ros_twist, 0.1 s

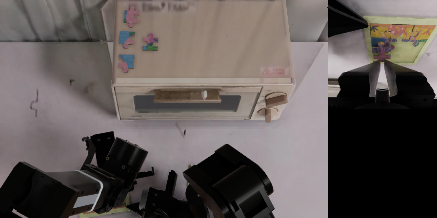R 271 61 12, 23 91 -34, -97 24 0, 0. L 337 102 27, 41 8 -91, -17 99 1, 7. Camera 7 3 1112, 41 -1 -91, -3 -100 0

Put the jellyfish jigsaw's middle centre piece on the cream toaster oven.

right_twist: {linear: {x: 0.000, y: 0.000, z: 0.000}, angular: {x: 0.00, y: 0.00, z: 0.00}}
right_gripper: {position: 0.000}
left_twist: {linear: {x: -0.004, y: 0.001, z: 0.101}, angular: {x: 0.02, y: 0.04, z: 0.00}}
left_gripper: {position: 0.000}
